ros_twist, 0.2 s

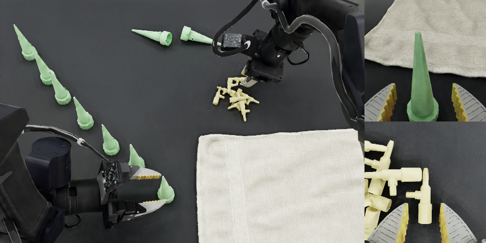R 468 -141 18, 7 34 -94, 98 -19 0, 23. L 216 50 52, 16 -94 -31, -99 -16 -1, 42. Camera -15 1 716, 48 0 -88, -4 -100 -2

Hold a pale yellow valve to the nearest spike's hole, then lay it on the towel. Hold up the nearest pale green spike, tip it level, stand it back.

right_twist: {linear: {x: 0.006, y: 0.001, z: 0.003}, angular: {x: 0.00, y: 0.00, z: 0.02}}
right_gripper: {position: 0.022}
left_twist: {linear: {x: 0.002, y: -0.031, z: -0.011}, angular: {x: 0.00, y: 0.00, z: 0.00}}
left_gripper: {position: 0.042}
